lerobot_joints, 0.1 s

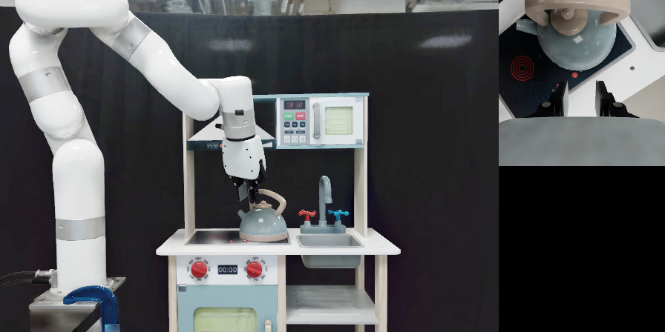R joints 22 -21 -1 32 24 43 -50, 346 184 128, 9 33 -94, 81 -57 -13, 29. Camera 377 -864 248, -3 100 -4, 100 3 -1
{"j1.pos": 21.6, "j2.pos": -20.5, "j3.pos": -0.9, "j4.pos": 31.6, "j5.pos": 24.3, "j6.pos": 42.8, "j7.pos": -49.5, "grip.pos": 33}

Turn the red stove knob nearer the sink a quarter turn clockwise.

{"j1.pos": 11.9, "j2.pos": -11.5, "j3.pos": -1.9, "j4.pos": 33.9, "j5.pos": 33.8, "j6.pos": 50.2, "j7.pos": -54.1, "grip.pos": 32}
